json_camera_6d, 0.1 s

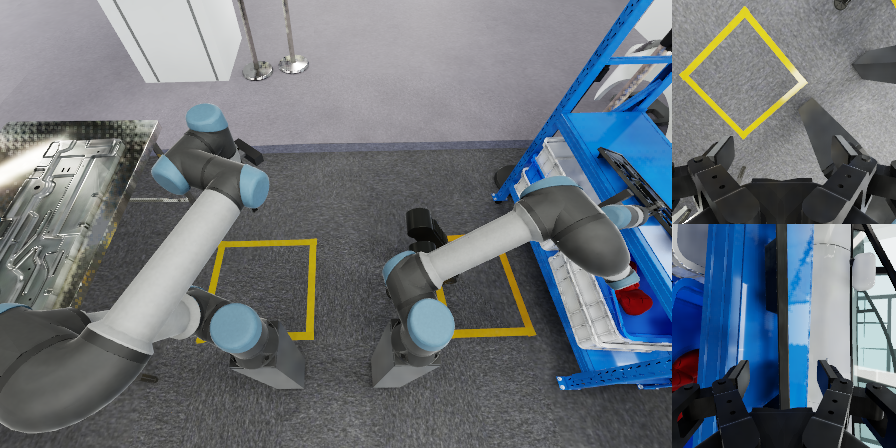R 1078 -30 1066, 87 -4 49, 40 -54 -74, 60. L -266 -65 879, 2 55 84, 76 53 -37, 85. Camera 1030, -2 -53 -85
{"right": {"position": [1.078, -0.030, 1.066], "rotation": [-0.292, -0.843, 0.451, 0.401, -0.537, -0.743], "gripper": 0.060}, "left": {"position": [-0.266, -0.065, 0.879], "rotation": [0.647, -0.647, 0.404, 0.762, 0.533, -0.367], "gripper": 0.085}}

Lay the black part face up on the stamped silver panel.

{"right": {"position": [1.104, -0.027, 1.083], "rotation": [-0.294, -0.842, 0.452, 0.403, -0.538, -0.740], "gripper": 0.060}, "left": {"position": [-0.266, -0.064, 0.879], "rotation": [0.647, -0.647, 0.404, 0.762, 0.533, -0.367], "gripper": 0.085}}
